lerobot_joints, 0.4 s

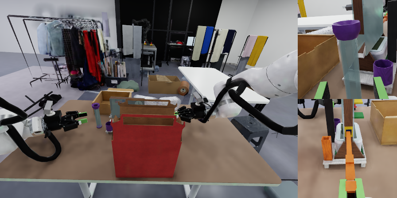R joints -5 26 6 -115 82 101 -139, 574 -152 99, -1 98 -19, 100 1 0, 12. L joints 1 22 22 -135 -95 83 156, 537 334 87, 40 -92 0, -92 -40 0, 57. Camera -19 17 532, 87 -3 -49, -1 -100 6
{"right_j1.pos": -4.7, "right_j2.pos": 25.7, "right_j3.pos": 5.9, "right_j4.pos": -115.0, "right_j5.pos": 82.3, "right_j6.pos": 100.5, "right_j7.pos": -138.6, "right_grip.pos": 14, "left_j1.pos": 0.8, "left_j2.pos": 21.6, "left_j3.pos": 22.3, "left_j4.pos": -134.7, "left_j5.pos": -95.5, "left_j6.pos": 83.2, "left_j7.pos": 156.3, "left_grip.pos": 65}

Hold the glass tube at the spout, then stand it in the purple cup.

{"right_j1.pos": -4.7, "right_j2.pos": 25.7, "right_j3.pos": 5.9, "right_j4.pos": -115.0, "right_j5.pos": 82.3, "right_j6.pos": 100.5, "right_j7.pos": -138.6, "right_grip.pos": 0, "left_j1.pos": -2.2, "left_j2.pos": 22.4, "left_j3.pos": 20.2, "left_j4.pos": -133.4, "left_j5.pos": -99.0, "left_j6.pos": 85.4, "left_j7.pos": 155.7, "left_grip.pos": 54}
